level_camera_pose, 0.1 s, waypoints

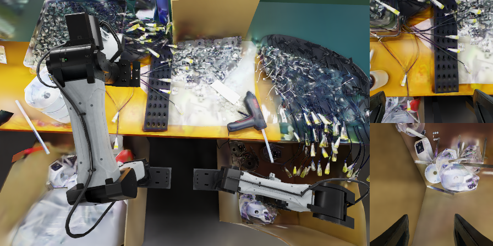R 378 1055 -31, -2 100 3, 92 3 -39, 49. L -188 524 318, 2 89 45, 100 -1 -4, 98. Camera 829, 0 95 31, 100 0 0
R594764242498600503592503461049 L453631330502589545600499496098

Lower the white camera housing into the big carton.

R596754243503600509593501462050
